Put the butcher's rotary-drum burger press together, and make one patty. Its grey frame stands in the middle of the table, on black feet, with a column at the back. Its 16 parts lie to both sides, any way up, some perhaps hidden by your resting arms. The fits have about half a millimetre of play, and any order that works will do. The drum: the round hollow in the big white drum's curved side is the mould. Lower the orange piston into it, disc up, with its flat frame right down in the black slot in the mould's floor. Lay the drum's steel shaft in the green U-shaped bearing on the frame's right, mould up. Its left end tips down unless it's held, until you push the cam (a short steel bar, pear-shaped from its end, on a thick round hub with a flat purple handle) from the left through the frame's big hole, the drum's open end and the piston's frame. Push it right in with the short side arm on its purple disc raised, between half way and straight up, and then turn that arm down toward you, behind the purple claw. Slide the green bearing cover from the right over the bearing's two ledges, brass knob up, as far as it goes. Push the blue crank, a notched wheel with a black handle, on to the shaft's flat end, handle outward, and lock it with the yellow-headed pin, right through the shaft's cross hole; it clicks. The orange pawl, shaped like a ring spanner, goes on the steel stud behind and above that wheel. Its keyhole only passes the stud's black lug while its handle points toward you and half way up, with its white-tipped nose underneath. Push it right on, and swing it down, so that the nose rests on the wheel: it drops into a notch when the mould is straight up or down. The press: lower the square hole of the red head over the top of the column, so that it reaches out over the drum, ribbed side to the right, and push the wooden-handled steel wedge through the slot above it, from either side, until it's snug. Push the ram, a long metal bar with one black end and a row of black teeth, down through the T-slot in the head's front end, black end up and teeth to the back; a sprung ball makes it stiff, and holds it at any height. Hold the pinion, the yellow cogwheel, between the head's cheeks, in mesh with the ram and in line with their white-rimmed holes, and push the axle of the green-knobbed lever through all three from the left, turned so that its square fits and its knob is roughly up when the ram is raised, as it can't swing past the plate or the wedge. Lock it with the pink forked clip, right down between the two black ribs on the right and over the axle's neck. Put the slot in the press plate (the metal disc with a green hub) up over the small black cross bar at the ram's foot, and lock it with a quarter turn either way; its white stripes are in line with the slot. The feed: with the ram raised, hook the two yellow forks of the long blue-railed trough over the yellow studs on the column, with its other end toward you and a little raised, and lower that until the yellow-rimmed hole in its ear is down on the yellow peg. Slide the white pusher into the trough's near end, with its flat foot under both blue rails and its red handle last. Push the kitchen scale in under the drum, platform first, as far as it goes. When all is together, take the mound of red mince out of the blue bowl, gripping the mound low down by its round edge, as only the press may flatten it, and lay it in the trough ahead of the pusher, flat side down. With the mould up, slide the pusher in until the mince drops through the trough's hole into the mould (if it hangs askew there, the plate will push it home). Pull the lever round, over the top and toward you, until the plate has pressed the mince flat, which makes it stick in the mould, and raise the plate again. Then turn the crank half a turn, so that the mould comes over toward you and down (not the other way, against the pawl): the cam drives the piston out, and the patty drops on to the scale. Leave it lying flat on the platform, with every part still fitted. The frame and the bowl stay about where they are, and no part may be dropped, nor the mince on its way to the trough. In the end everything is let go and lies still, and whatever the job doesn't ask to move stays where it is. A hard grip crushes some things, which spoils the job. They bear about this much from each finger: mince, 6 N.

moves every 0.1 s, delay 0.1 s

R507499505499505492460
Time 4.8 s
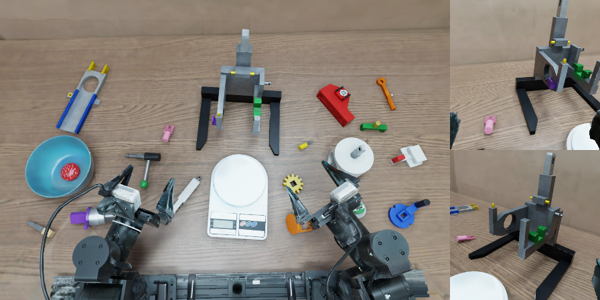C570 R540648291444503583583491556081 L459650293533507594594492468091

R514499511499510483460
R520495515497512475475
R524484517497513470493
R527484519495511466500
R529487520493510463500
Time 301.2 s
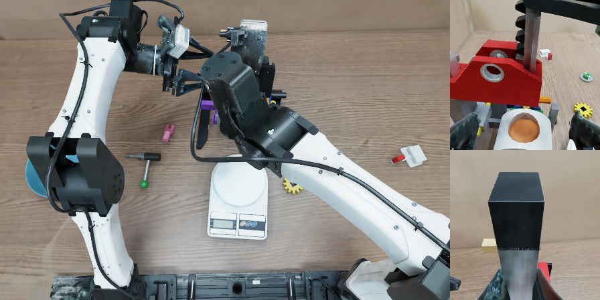C570 R508612344507525597600500493014 L492629345597525501502497400062

R496510499501498500500
R498513500499499499500
R500515502496499499500
R500518502494499497500
R499523501492498495500
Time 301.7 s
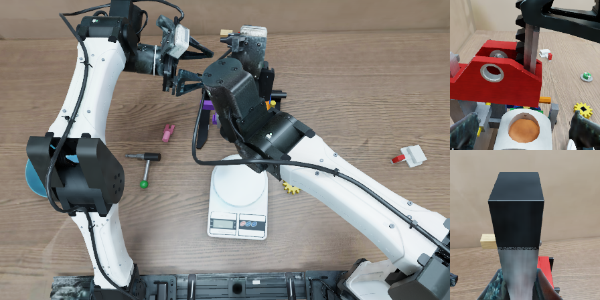C570 R509615344507525597600501493014 L492629345597525501502497400062

R496527500492497493500
R494532499493496492500
R492534499493496492500
R492539498492496492500
R494538500491497492500
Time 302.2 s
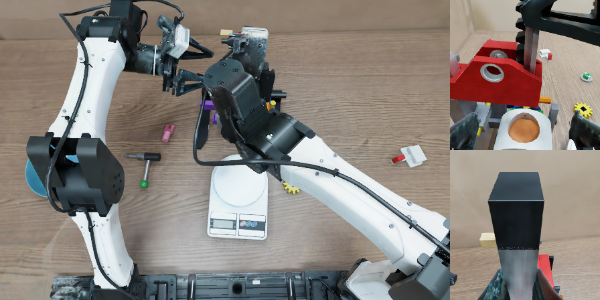C570 R509616344506524597600502493014 L492629345597525501502497400062

R496538502491497492500
R497538502490498492500
R498539501490498492500
R496539500491497493500
R495539499493497493500
R495539499493497493500
R495535499494497493500
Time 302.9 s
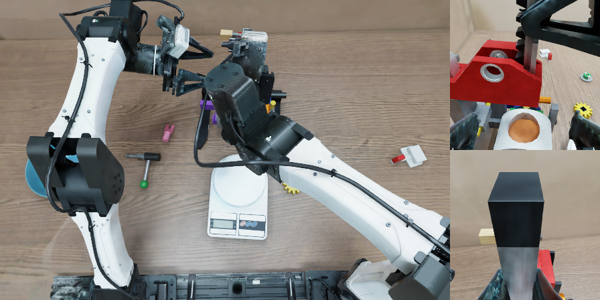C570 R509617344506524597600502493014 L492629345597525501502497400062

R495535500493498493500
R495536501492498493500
R497536502492499493500
R499537503491499493500
R499536502493499494500
R497534501494499495500
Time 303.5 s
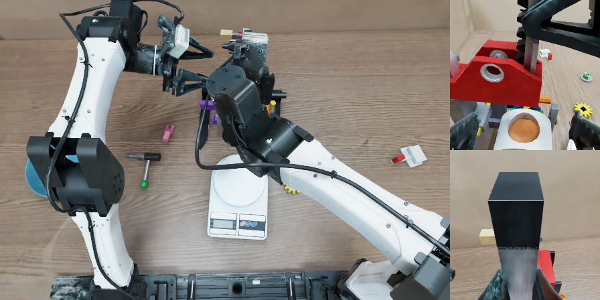C570 R509617344505522597600503494014 L492629345597525501502497400062

R496532501495499496500
R495530500496499497500
R496528500495499497500
R496527501494499497500
R497525501494500497500
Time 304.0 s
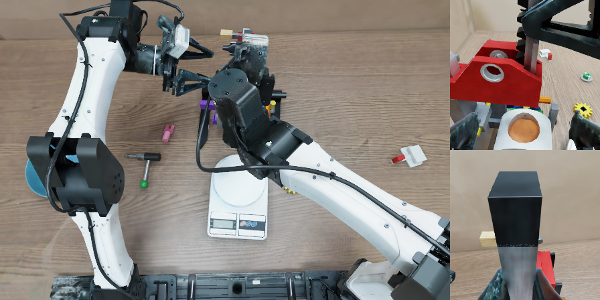C570 R509617344505520598600503494014 L492629345597525501502497400062

R497523501495500497500
R497523501495500497500
R497523502495500497500
R497524502494500497500
R497524502494500497500
R497523501495500497500
R497523501495500497500
R497523502495500497500
R498522502495500498500
R498521502495500498500
R497521502495500498500
R497521502495500498500
R497521502496500498500
R497521502496500498500
R497521502495500498500
R497521502495500498500
R497521502496500498500
R497521501496500498500
R500500500500500500500
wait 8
R498510501496499496500
R497518502492499492500
R495525501491498491500
R494532500492498490500
R493535499493498491500
R493539500493497492500
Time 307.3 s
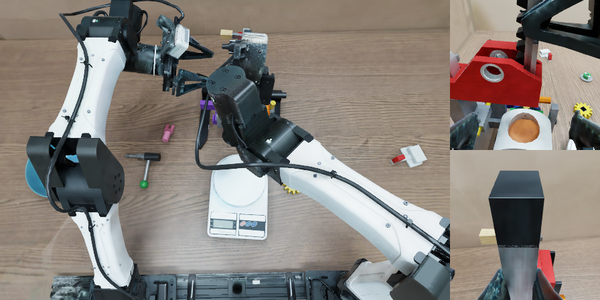C570 R509618344506523597600502494014 L492629345597525501502496400062

R495541501492498493500
R497543502491498493500
R498544502490498492500
R498546501489498491500
R496548499490497490500
R494549498491497490500
R493550499492497490500
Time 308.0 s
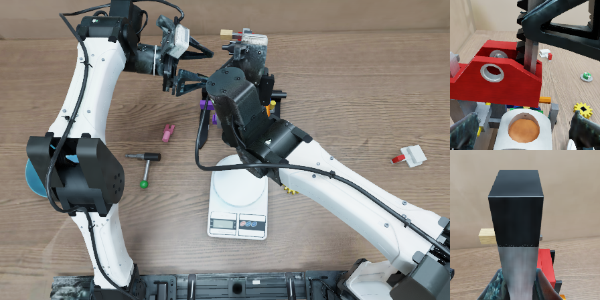C570 R509618344506522597600503493014 L492629345597525501502496400062

R493550499492497491500
R495551501490497491500
R496552502488497492500
R497551502488497492500
R497550501487497492500
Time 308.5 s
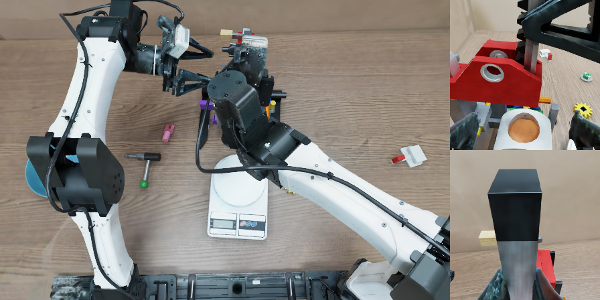C570 R509618344506520598600503493015 L492629345597525501502496400062

R496544500490498493500
R496538500492498494500
R495533500494498495500
R495527500496498497500
R497524501496499497500
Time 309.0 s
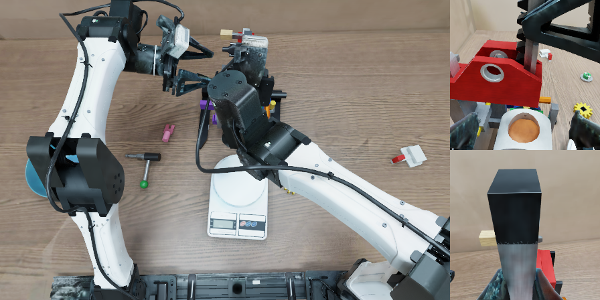C570 R509618344506520598600504493015 L492629345597525501502496400062

R499521502496500497500
R499521502496499497500
R498521502496499497500
R498521502496499497500
R498521502496499497500
R498521502495499497500
R498521502496499497500
R497520502496499497500
R497521502496499497500
R498521502496499497500
R498521502496499497500
R498521502496499497500
R498521502495499497500
R498521502496499497500
R497520502496499497500
R498521502496499497500
R500500500500500500500
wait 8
R498507501496499496500
R496513502493499493500
R494520501492498491500
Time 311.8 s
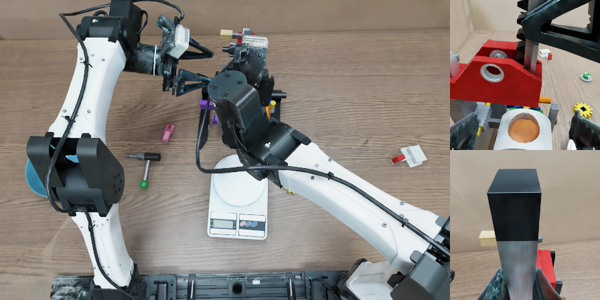C570 R509618344506521597600502494014 L492629345597525501502496400062

R494528501491498490500
R494535500491498489500
R494538500491497490500
R496535500492497491500
R499532501492498492500
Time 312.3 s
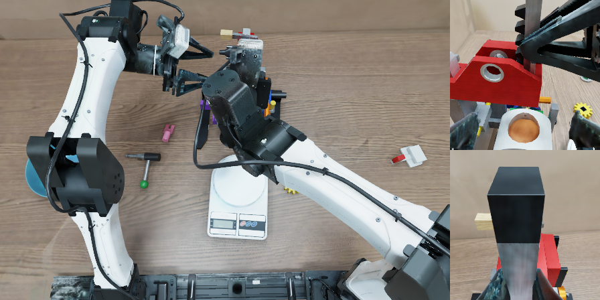C570 R508623344507527596600499493014 L492629345597525501502496400062

R500532501492497491500
R500532500491497490500
R497530498493497490500
R495530497494496490500
R495530497495496490500
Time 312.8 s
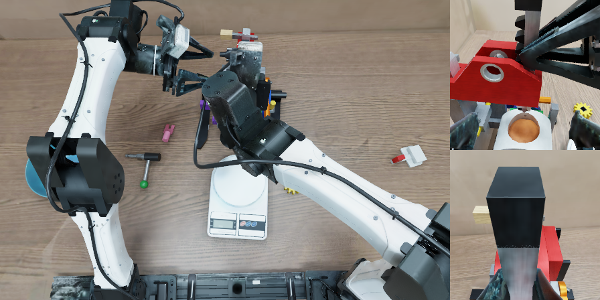C570 R508625344507528596600499493014 L492629345597525501502496400062

R495531498495496490500
R497533499494496490500
R498535500492497491500
R499537500491497490500
R499538500490497490500
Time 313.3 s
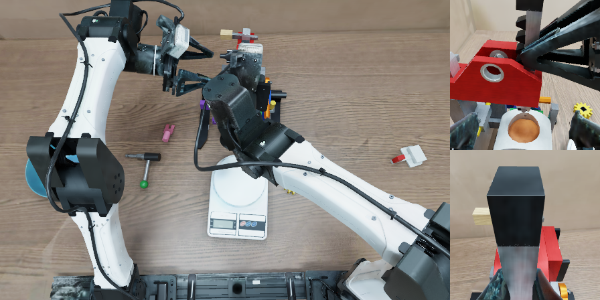C570 R508625344507526596600500493014 L492629345597525501502496400062

R498539498491496490500
R497540497492496490500
R496541497493496490500
R496542497493496490500
R496543498491496489500
R497544499490497489500
R498544500489497489500
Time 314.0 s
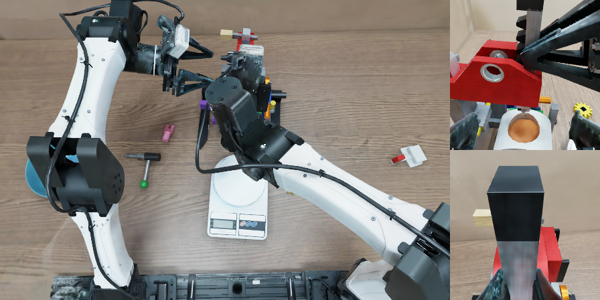C570 R508625344507524597600501493014 L492629345597525501502496400062

R500544500489498489500
R500540500491498490500
R499537500493498492500
R498530500495498494500
R498523500497499496500
R499518501498499496500
R499512501498499496500
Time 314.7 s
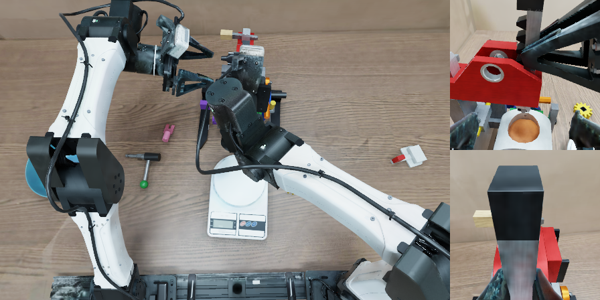C570 R508625344507523597600502493014 L492629345597525501502496400062

R499506501498500497500
R500500502499500498500
R500496502501500499500
R500492502502500501500
R500494502
R500494502
R500494502
R500494502
R500494502
R500494502
R500494502
R500494502
R500494501
R500495501
R500495501
R500495501
R500495501
R500498501501500500490
R500501500500500500490
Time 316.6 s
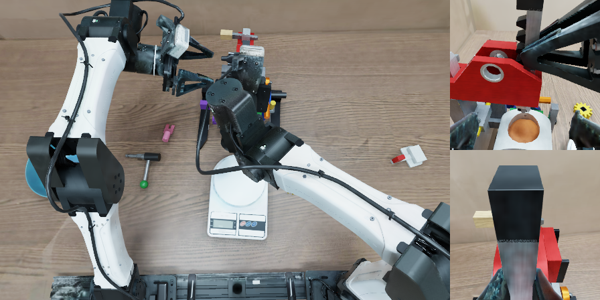C570 R508625344507523597600502493014 L492629345597525501502496400062

R500501500500500500525
R500501500500500500525
R500501500500500500517
R498502499
R498502499
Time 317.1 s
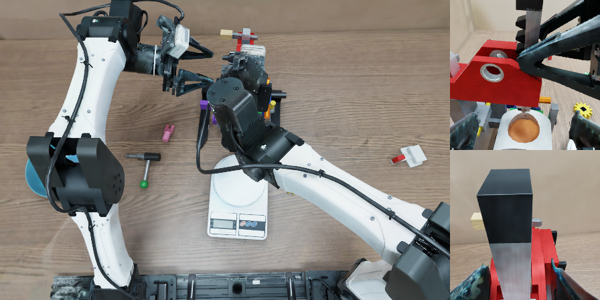C570 R509624344507522597600502492038 L492629345597525501502496400062

R498502499
R497499489
R496496478500501501500
R498494471500500501500
R498492465500499501500
R507493467498498498500
R513498470495496495500
R527506478490495490526
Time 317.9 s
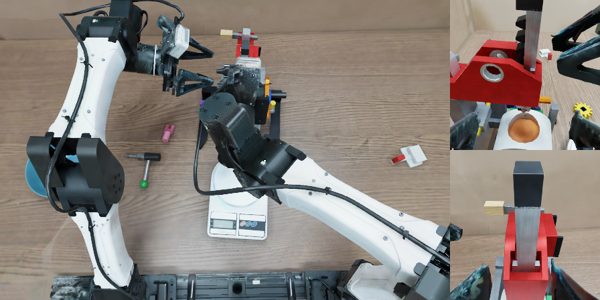C570 R508623334506525597600497494038 L492629345597525501502496400062

R536510484486493487526
R549513487481491486513 L502503490496499507514
R559515489478491485500 L503505481492499513514
R561516484476489487500 L506506464488500520507
R557517479474488489500 L507499452488501524500
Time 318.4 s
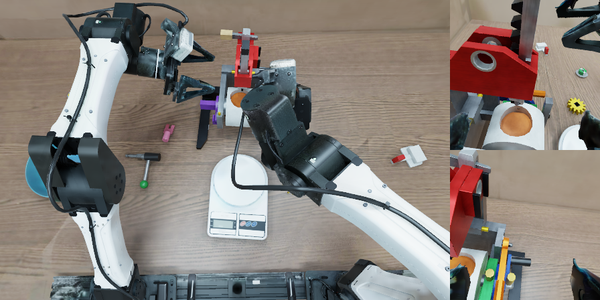C570 R535629329512553584597475502064 L494634338593537495502483401076

R553517472474486493500 L506497440490503530500
R548513469475486497500 L504501434490504534500
R544509465476484502500 L502512435492505539500
R541507462477483505500 L500521439494505542500
R539506461480484510500 L498529451499502544500
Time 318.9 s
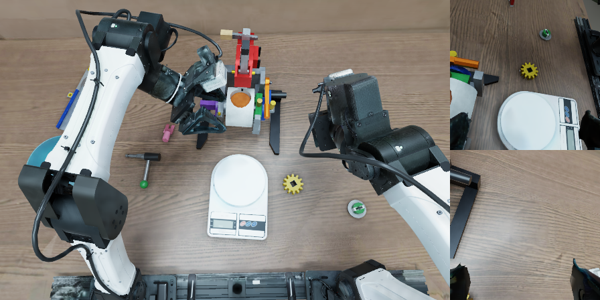C570 R563638315511582556595475518064 L500636312567571479501470405076

R537507462482484513500 L496533461502500545500
R537508470487488515500 L506536474508495542500
R537510478492490516500 L517538486513491539500
R531510489497492514500 L529537489514485531500
R526512496499492511500 L536535491515480525500
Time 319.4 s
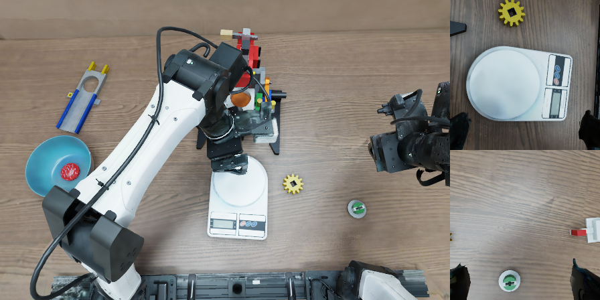C570 R587643304498591541598493519064 L513651300529595487510483402076

R517512500500493509500 L540535490514476517500
R513510501501495506500 L542537488512474511500
R503506502502495505500 L539543485508476506500
R496504501502495504500 L538548483505479502500
R492503500501495504500 L531552488502487499500
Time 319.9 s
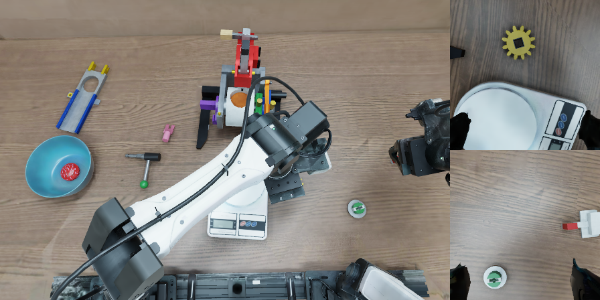C570 R593646304494591541598497520064 L534663293525597505527498404076

R492503500501496503500 L525552492501494497500
R493504499500497503500 L510547506501499496500
R493504499500497503500 L498542516501503496500
R494504499500498503500 L491532519501504497500
R495504498 L486525522501503497500
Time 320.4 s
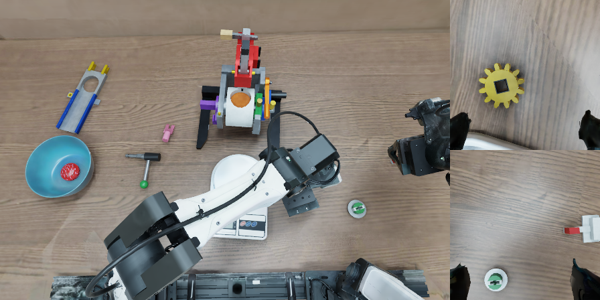C570 R592646305491591541597499523064 L541680295534594508528498404076

R497503498 L488516515
R499502499 L492511507
L495508502
L496507502
L495508502
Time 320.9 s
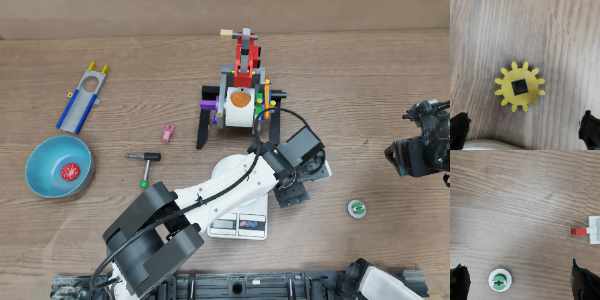C570 R591647304490591541597500524064 L540682297536593508526498404076

L495508503
L495507502
L497504502
L499501501
hold
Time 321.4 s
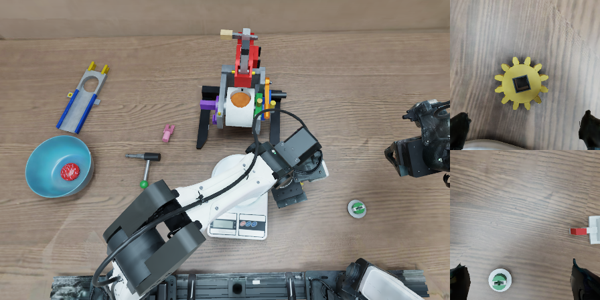C570 R591647304490591541597500523064 L539684297535593507526498403076

hold
L503507501
L506515500500500501500
L507521499
L507521499
L506513499
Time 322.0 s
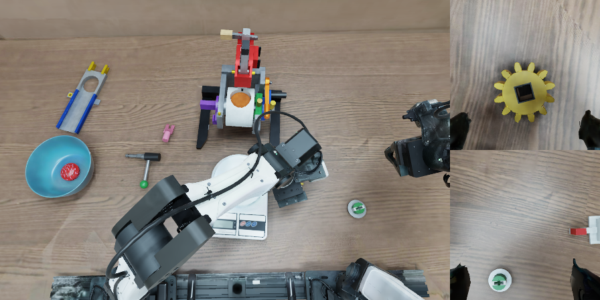C570 R591647305490591541597500523064 L540690298535593507526498403076

L506509500
L507507500
L507508500
L507507499
L507503499
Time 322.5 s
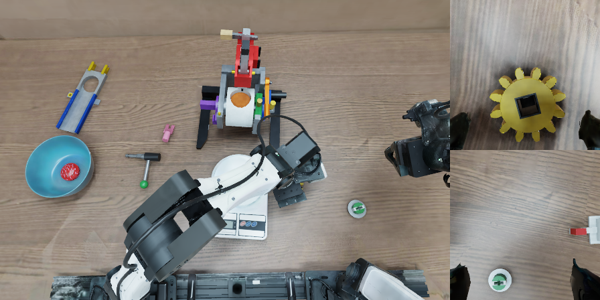C570 R591647305490591541597500523064 L541694299534594507526497403076

L507502499
L508503499
L509504499
L509503498
L508499499
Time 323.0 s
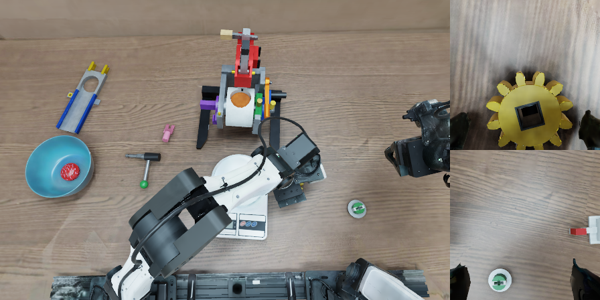C570 R591647305490591541597500523064 L542697299534594507526497403076

L508498499
L508497499
L507497499
L507497499
L507497499
L506497500
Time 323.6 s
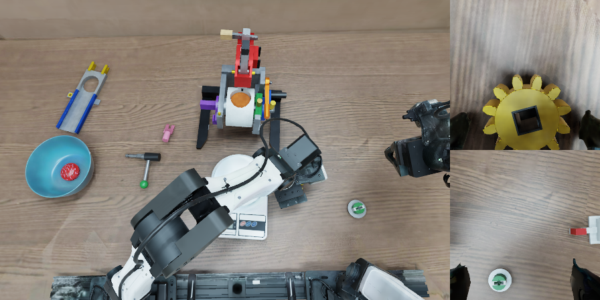C570 R591647305490591541597500523064 L543697299534594507526498403076

L503497501
L501498502
L501498502
L501498502
L500498501
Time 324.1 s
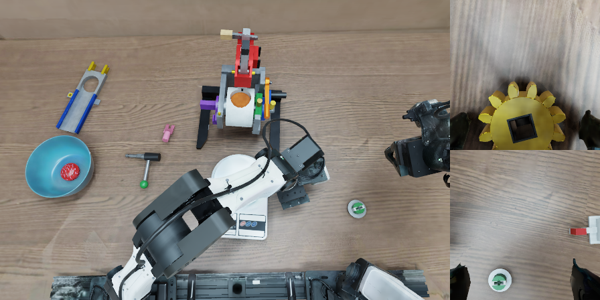C570 R591647305490591541597500523064 L544697299535594507526498404076

hold
hold
L499499501501500500460
L499499500501500500460
L499499500501500500460
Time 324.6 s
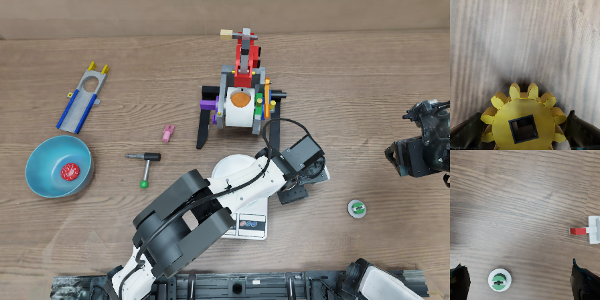C570 R591647304490591541597500523064 L544697299534594508527498404052

L500499500500501500460
L500499499500501500460
L500499499500501500460
L501490500
L502480500500500499490
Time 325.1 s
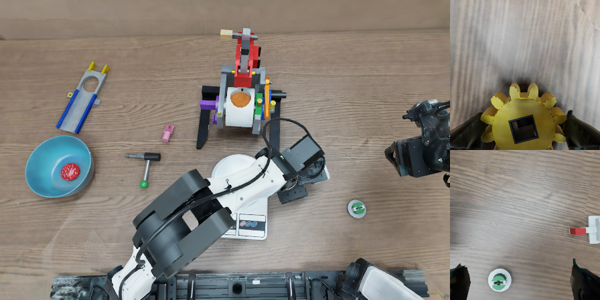C570 R591647304490591541597500523064 L544697299534594508527498404052

L501470501
L501460503500499498490
L504461505502499496490
L508466508503500494490
L506475506503500495490
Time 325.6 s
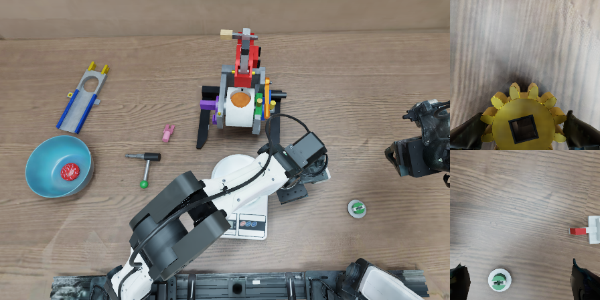C570 R591647304490591541597500523064 L543691298531595506527497404052

L504481504502500496490
L503482503501500497490
L503482503501500497490
L505483503502500496490
L504486502502500497490
